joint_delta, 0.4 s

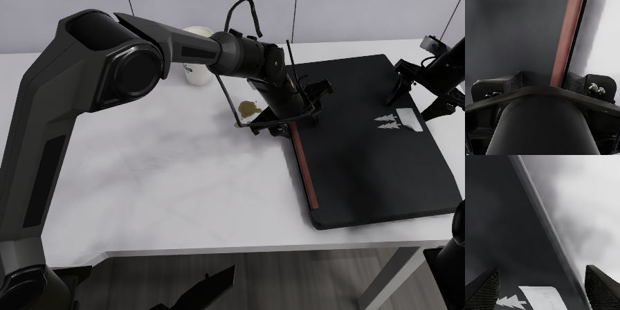R joints -23 110 -63 29 54 -21, 331 -346 47, 7 39 -92, -36 -85 -38, 69. L joints -51 130 -91 -16 29 -49, 312 -127 41, 15 -44 -88, -16 87 -46, 54. Camera -184 36 593, 62 -3 -79, -8 -100 -2

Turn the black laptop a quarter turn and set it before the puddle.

R523496507524541516497 L490483493480481511497
